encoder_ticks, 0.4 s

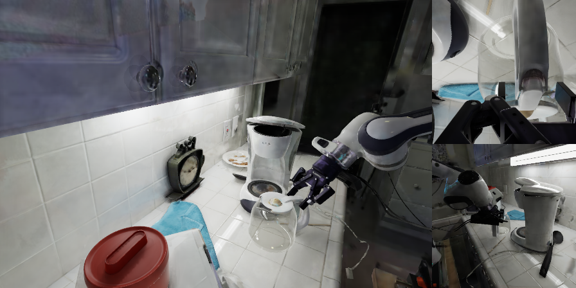R joints 33 -47 -72 -155 -5 146 -74, 421 -144 133, 48 47 -74, -69 72 1, 62. Camera 380 523 550, 41 -84 -36, -89 -46 4
2425,1518,1231,289,1992,3708,1206,62

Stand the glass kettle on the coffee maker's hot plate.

2451,1512,1203,280,1999,3746,1191,62
